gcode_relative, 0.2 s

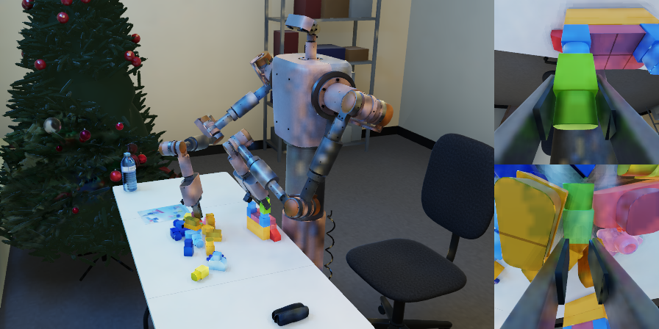R 419 -88 67, -18 11 -98, -50 -87 0, 17. L 198 57 146, -51 -9 -85, 18 -98 0, 30. Camera 863 1675 945, -32 -88 -34, -94 35 0

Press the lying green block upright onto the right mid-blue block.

T1 G91 G1 X-0.5 Y0.0 Z-10.9 A0.0 B0.0 C0.0 S18.6
T2 G91 G1 X-0.2 Y2.7 Z-7.4 A0.0 B0.0 C0.0 S16.2
